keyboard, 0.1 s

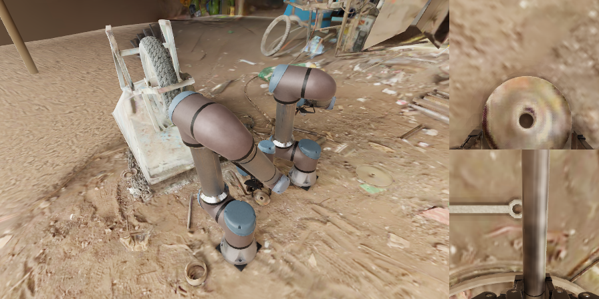R 385 741 1295, -31 94 14, -42 0 -91, 23. L 182 858 781, 0 100 1, -99 0 -13, 88. Camera 874, 0 59 81, 100 1 0

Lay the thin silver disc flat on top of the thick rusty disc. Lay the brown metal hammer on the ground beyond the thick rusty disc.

R> x23 L> a3 r14
